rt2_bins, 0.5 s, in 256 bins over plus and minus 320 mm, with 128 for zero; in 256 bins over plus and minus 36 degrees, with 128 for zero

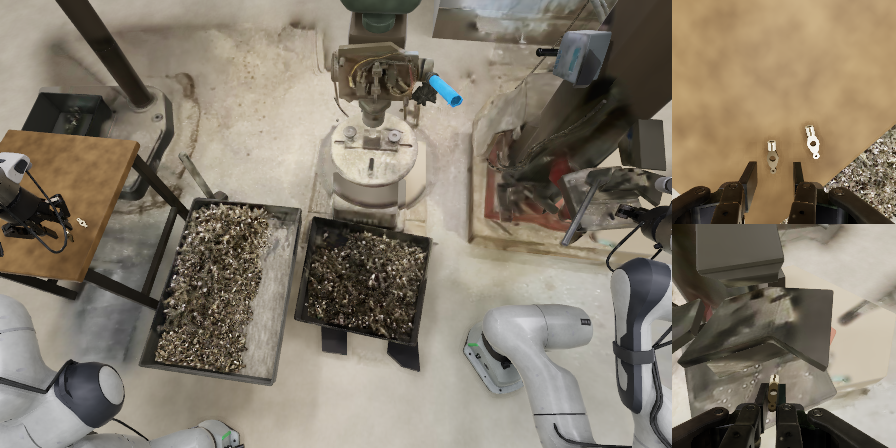R 159 -731 533, 51 -40 -76, -62 -79 1, 10. L 572 568 519, -1 -1 -100, 34 -94 0, 33. Camera 6 10 1319, 40 -10 -91, -31 -95 -4

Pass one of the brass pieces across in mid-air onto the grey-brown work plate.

0 128 128 128 128 128 128 255 128 128 128 128 128 128 158
